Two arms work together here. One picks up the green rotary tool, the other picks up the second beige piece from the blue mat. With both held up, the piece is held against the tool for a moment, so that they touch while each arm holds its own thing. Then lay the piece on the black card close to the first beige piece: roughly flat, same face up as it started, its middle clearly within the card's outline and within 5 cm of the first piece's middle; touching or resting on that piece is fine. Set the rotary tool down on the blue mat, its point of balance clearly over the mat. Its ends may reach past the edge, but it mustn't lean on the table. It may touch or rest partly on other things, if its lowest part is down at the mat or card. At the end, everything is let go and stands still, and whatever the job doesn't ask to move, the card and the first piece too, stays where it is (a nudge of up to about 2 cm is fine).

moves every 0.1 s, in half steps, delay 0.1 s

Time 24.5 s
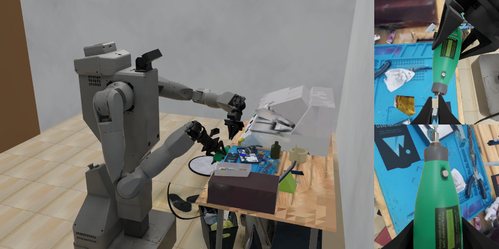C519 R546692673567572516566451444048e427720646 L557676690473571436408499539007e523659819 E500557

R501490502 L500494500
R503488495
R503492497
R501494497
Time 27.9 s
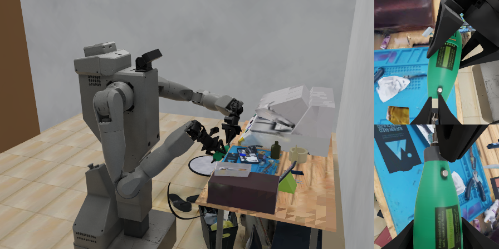C519 R546690673568572517566450444048e427720646 L554681686472570434408501539007e522661818 E500557

L501506502
L501506502
L501506502
L500506500
L500506500
L501506502
L501504502
L500504500
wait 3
R500504500 L501494502
R500508500 L501486502
R507516502499498504490e504506543 L510484518507498496500
R511524502498494511490e517504545 L515484533515498493500
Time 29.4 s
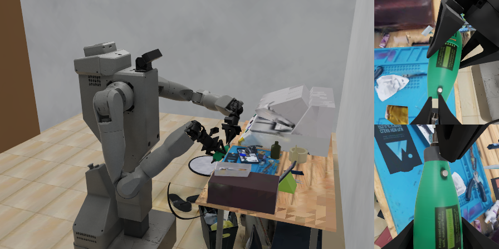C519 R546691674567572517567451445048e427720647 L553681687472571435408499539007e522660819 E500557

R517528507499494515490 L525492555516496490500
R516532509498492518490 L528496564512496492500
R515526501496494514490 L522504558508498493500
R514528497496494514490e522494508 L517514556509498495500
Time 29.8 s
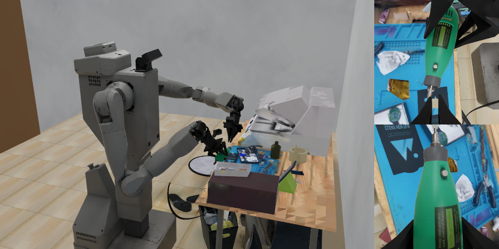C519 R549695675561577519573456448048e431720652 L558683697477579443407499536007e521656824 E500557

R512534498497492516490e520496510 L515516558509500495500
R513538502497494516490 L516516560508500493500
R511536507498494513490 L520524559510498492500
R508534504496494514490 L519532555514498491500
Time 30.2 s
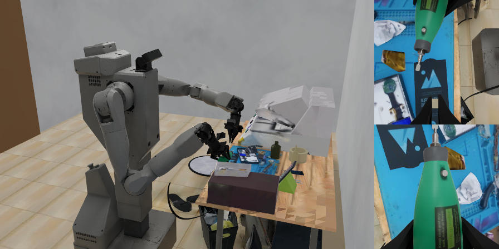C519 R552700674554582519578460452048e435718652 L561689709480584449406499534007e518653830 E500557

R505536503499494515490 L512538549515498493500
R504534501498494511490 L511542532515498493500
R499532498499496509490 L510540518513498494500
R496532499498498507490 L507538508511498494500
